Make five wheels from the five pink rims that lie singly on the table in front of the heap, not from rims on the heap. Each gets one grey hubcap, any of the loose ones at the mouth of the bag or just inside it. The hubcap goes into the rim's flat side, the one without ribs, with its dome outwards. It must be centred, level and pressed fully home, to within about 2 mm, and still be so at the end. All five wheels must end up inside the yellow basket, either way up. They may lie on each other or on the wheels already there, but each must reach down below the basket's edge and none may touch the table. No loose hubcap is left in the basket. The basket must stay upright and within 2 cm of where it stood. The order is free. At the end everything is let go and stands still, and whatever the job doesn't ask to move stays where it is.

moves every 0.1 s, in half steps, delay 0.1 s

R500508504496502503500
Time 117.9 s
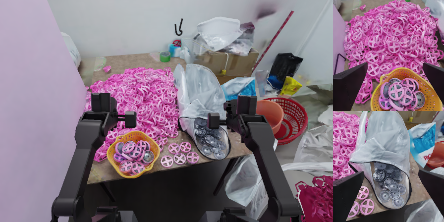C547 R563637373499561579600500501087 L452637370503567574600501495087

R503530517488504507500
R506560534473510514500
R510588545463516522500
R512612548454520527500
R516628545449526529500
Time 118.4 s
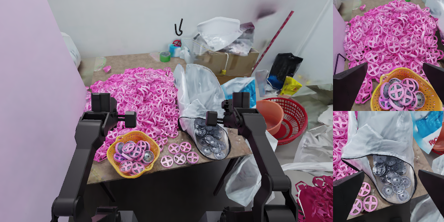C547 R565651379497576565599510492086 L452637370503567574600501495087

R516636536446530529500
R517638526447532528500
R515630516450530525500
R512612508457526521500
R509586500466522515500
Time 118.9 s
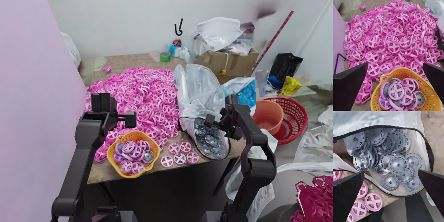C547 R568684386490596527589521460086 L452637370503567574600501495087

R505552498480514510500
R502520501493506505500
hold
hold
hold
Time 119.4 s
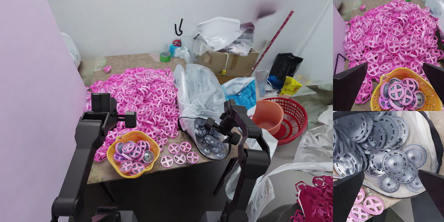C547 R569693385486598516584520449086 L452637370503567574600501495087

hold
R501508503501500498482
R503518504501500498482
R504524502499502497493
R504522500498500499507
R504516500
R504514502
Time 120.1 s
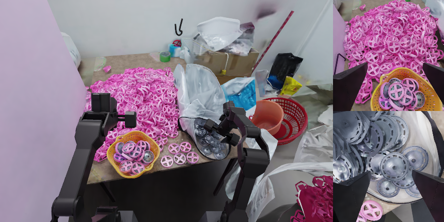C547 R570697386487598516584520449066 L452637370503567574600501495086

R502514501
R502516501
R504512502
R502512501498502499500
R503512499
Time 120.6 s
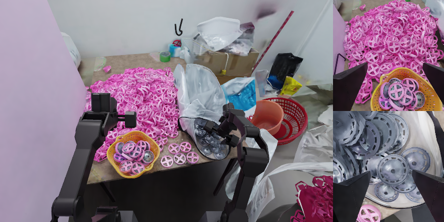C547 R570700386487598516584520449067 L452637370503567574600501495086

R503512499
R504510500
R502510501
R500510500
R500510500
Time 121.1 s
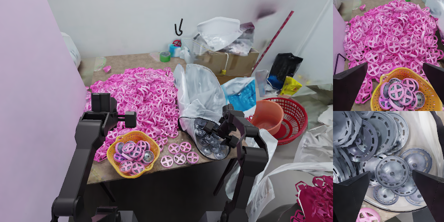C547 R570702386487598516584519449067 L452637370503567574600501495086

R500510500
R501508498
R498506499
R498510499
R500508500
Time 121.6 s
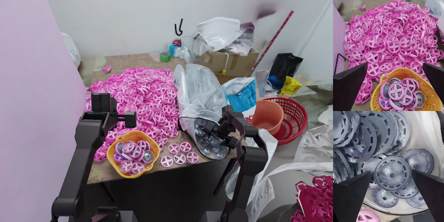C547 R570704386487598516584519449067 L452637370503567574600501495086

R501504498
hold
hold
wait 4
R500500500501500498485
R500500500501500498485
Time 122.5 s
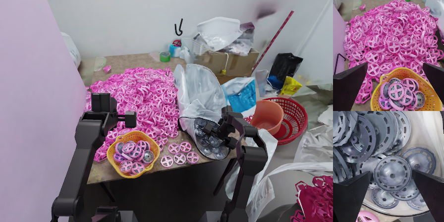C547 R570705386487598515584519449062 L452637370503567574600501495086

R500500500500500500494
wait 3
R500500500500500500506
hold
R498474495
R495444491
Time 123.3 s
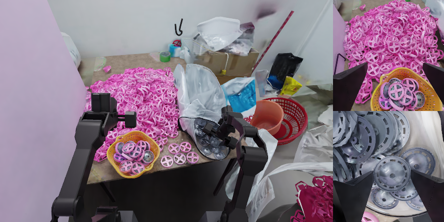C547 R570704386488598516584519449056 L452637370503567574600501495086

R460430476504484497500
R426434460503468495500
R445464471509428486500
R483488490511398481500
R505502498509432486500
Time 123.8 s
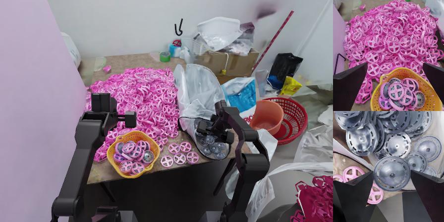C547 R560692380487598515597516481056 L452637370503567574600501495086

R502498501504478495500
hold
hold
hold
hold
